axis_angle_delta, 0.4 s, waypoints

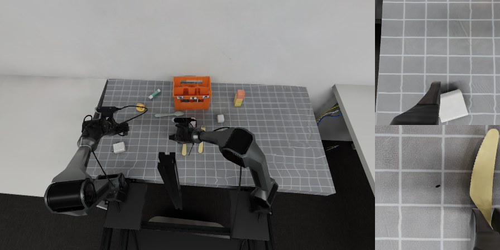R 265 32 25, 33 3 -94, 6 -100 -1, 14. L 239 334 137, 44 2 -90, 5 -100 0, 77. Camera -165 -7 941, 49 3 -87, 7 -100 1

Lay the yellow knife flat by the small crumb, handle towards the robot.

right position: -0.1 -0.2 -1.0; rotation: -0.66 -0.03 0.75 0.7; gripper: 3.4
left position: -1.1 0.1 0.2; rotation: -0.05 0.95 0.31 1.7; gripper: 7.8
